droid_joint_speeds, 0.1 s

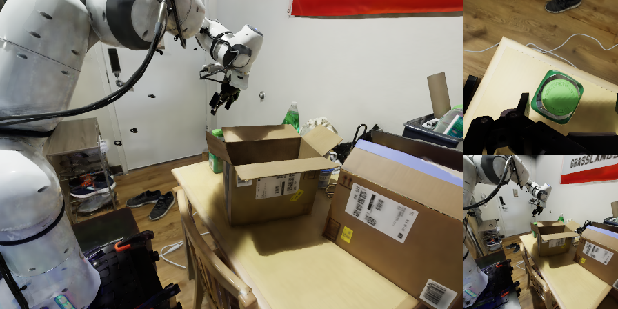R joints 15 31 8 -84 24 113 81, 623 347 286, -14 42 -90, 94 33 1, 84. Camera 120 -470 602, 51 72 -48, 83 -56 3

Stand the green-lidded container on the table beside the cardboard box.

[-0.02, -0.02, 0.02, -0.04, -0.01, 0.04, 0.00, 0.00]
